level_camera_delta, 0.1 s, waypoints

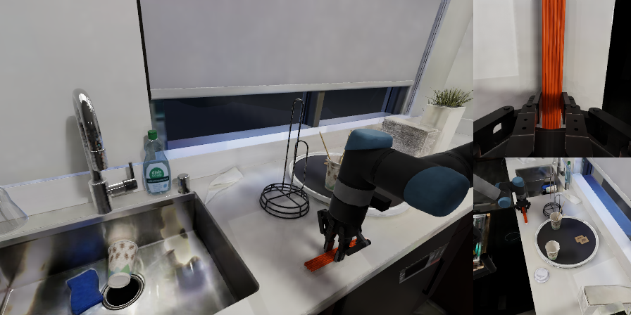R 255 431 419, -4 100 -2, 47 0 -88, 22. Camera 457, 1 41 91, 100 -3 0

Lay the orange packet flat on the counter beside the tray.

R500501501500500499540
